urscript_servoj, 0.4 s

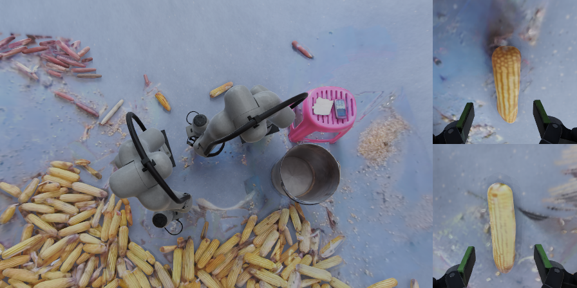R joints 23 16 -14 -163 39 170 -155, 302 -333 84, -11 2 -99, 80 60 -7, 76. L joints -61 23 -23 -155 68 170 -101, -53 -17 78, 2 0 -100, -73 -68 -1, 77. Camera 307 -56 1672, -18 6 -98, 32 95 0
servoj([0.3947, 0.2780, -0.2427, -2.8459, 0.6795, 2.9702, -2.7017]) # right
rq_move(30) # right
servoj([-1.0703, 0.3953, -0.4050, -2.6988, 1.1786, 2.9597, -1.7612]) # left
rq_move(27) # left

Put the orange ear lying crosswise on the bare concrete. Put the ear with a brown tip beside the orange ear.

servoj([0.0849, 0.5104, 0.0477, -2.7642, 0.6802, 3.1503, -2.7485]) # right
servoj([-1.2195, 0.5933, -0.2315, -2.5508, 1.4760, 3.0137, -2.0327]) # left
rq_move(30) # left
